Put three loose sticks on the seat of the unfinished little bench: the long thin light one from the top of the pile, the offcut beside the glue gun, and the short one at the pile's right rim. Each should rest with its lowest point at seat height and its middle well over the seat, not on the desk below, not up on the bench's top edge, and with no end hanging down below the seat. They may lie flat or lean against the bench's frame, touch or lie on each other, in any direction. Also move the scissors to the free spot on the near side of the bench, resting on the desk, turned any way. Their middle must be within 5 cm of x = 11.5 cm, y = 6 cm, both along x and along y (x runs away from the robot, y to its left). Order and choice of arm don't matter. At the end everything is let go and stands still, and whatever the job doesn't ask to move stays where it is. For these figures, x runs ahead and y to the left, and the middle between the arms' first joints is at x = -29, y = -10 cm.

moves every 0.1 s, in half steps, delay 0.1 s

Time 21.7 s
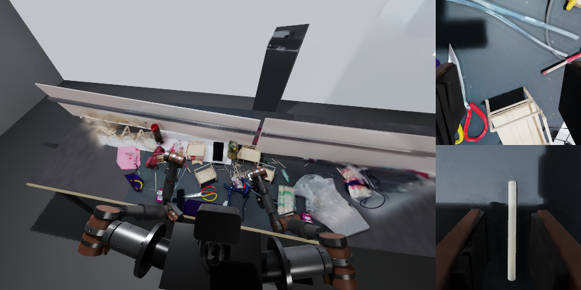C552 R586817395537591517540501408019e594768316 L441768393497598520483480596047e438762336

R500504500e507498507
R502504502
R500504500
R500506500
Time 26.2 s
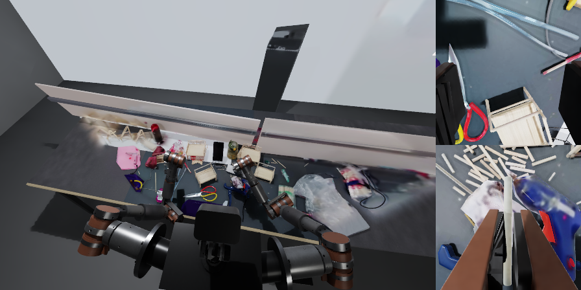C552 R543787403516592535595494471003e582752330 L441768393497598520483480596047e438762336

R435516513492446499497e487488507
R431516512494444501497e487486507
R427514512496442500497e487486507
R427514510496442500497e485484508
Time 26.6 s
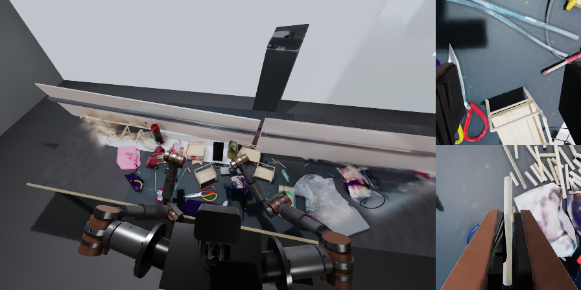C552 R529790406501594534599493514003e579750331 L441768393497598520483480596047e438762336

R424510506498442502497e485484508
R424508504500442504497e487486505
R426508502502444504497e487486505
R428506502504446504497e487486505
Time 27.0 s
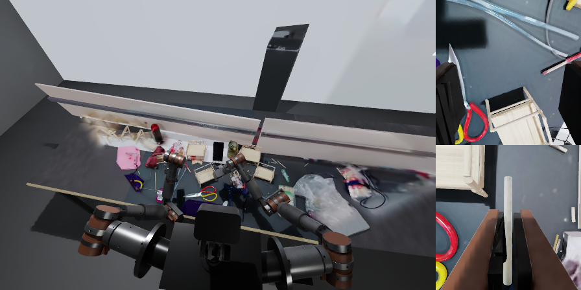C552 R512792407485594532583495555003e576747332 L441768393497598520483480596047e438762336

R430504502507448505497e487484505
R434502499507452505497e489486505
R439500499509456505497e489486505
R444496500511458505497e488488503
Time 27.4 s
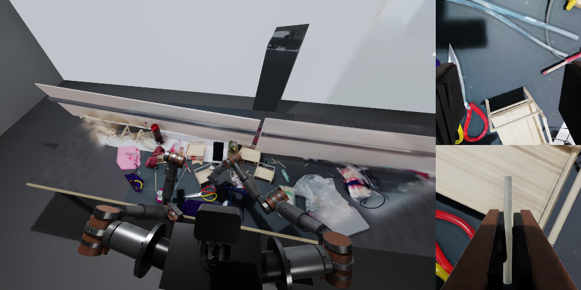C552 R498793407470591529557493582003e574744334 L441768393497598520483480596047e438762336

R448498500509462505497e488488503
R454496499509468505497e490488503
R462496498509474505497e494492503
R468496499509478505497e494494501
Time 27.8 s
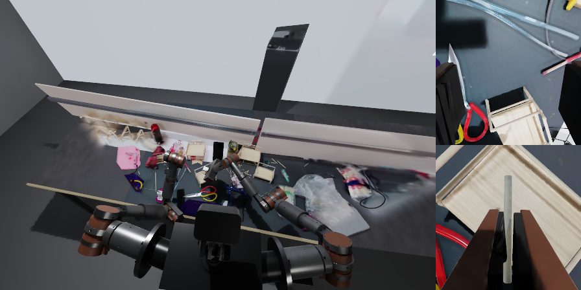C552 R488792407460588526535489593003e571742334 L441768393497598520483480596047e438762336

R474496501506482503497e494494501
R482498500504488502497e496496500
R490498499504494502497e500498500
Re502502500
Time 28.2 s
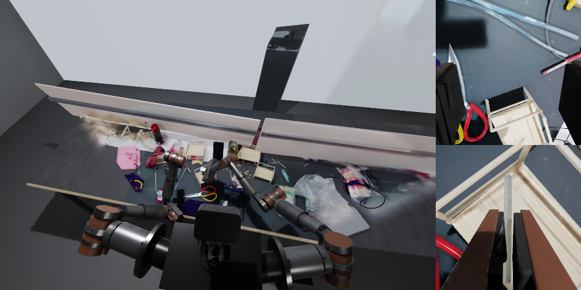C552 R484791407456586525526485595003e571741334 L441768393497598520483480596047e438762336

hold
hold
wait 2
R500512502
R502524500
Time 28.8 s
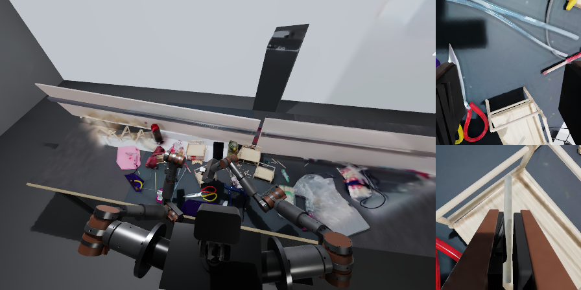C552 R483792407455585526526485595003e571741334 L441768393497598520483480596047e438762336

R504530498
R502530500e511500507
R502530500e513496509
R506528503
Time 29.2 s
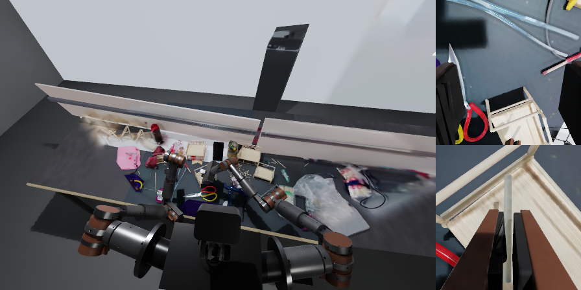C552 R484798407455586526526485595003e572742334 L441768393497598520483480596047e438762336

R504528502
R502528500
R502516498498500500514
R502504498498500500510
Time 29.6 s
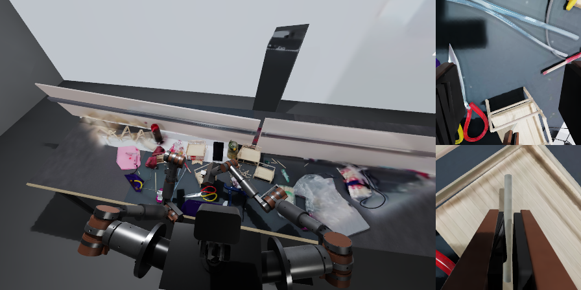C552 R485803407455586526526485595011e573742334 L441768393497598520483480596047e438762336

hold
hold
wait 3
R500482500
R500462500
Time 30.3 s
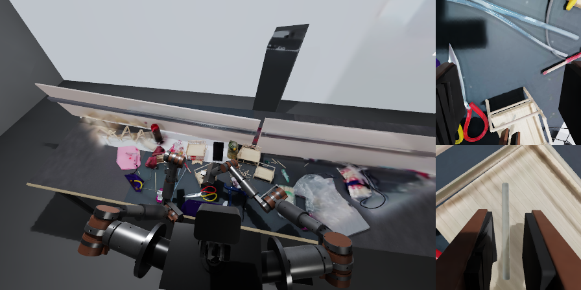C552 R485803406456586525526486596013e573741335 L441768393497598520483480596047e438762336

R498428502502500500506e517478524
R498402502502500500506e518468532
R530400517502514502500
R557410528498532504500
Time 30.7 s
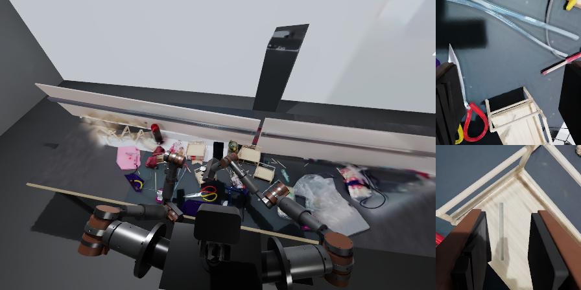C552 R486784408455585527530486594019e576738339 L441768393497598520483480596047e438762336

R540454520498520502500
R511488507
hold
hold
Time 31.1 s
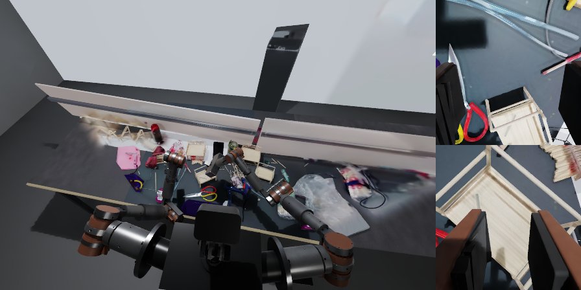C552 R492778410457585530539487591019e581739340 L441768393497598520483480596047e438762336

hold
R509508507500506502500e504506498
R537528526496524504500e515520492
R574558548492544505500e527536487
R610582565491558507500e538548480
R638598566491566509500e549558473
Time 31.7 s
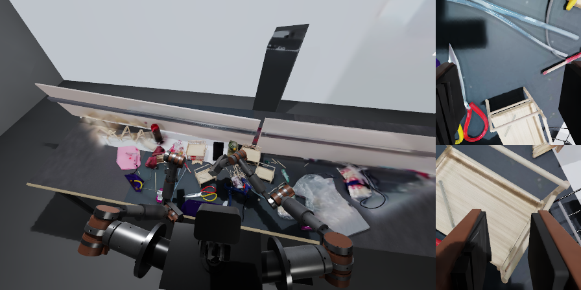C552 R505789419464585538564493577019e585745338 L441768393497598520483480596047e438762336

R657606559493570507500e553560466
R660602549495568507500e550556464
R649590534499560506500e546548465
R623572519500546502500e539538470
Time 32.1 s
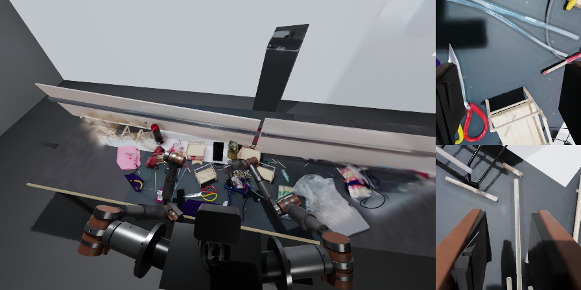C552 R538809431481585550593500536019e594755332 L441768393497598520483480596047e438762336

R577544508500528500500e522522482
R530516503500510500500e509508493
R504502500
hold
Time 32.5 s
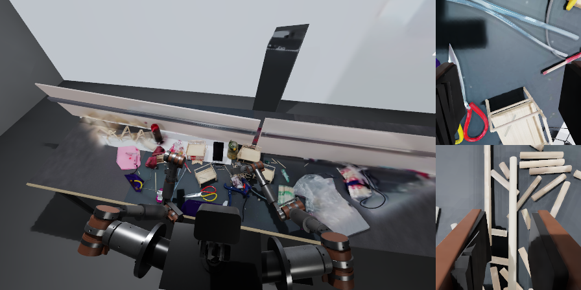C552 R548814432487585552597499525019e598759329 L441768393497598520483480596047e438762336

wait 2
R502502500
R504504500
R502504500
R502504500498502500500
R504504500
R504504500
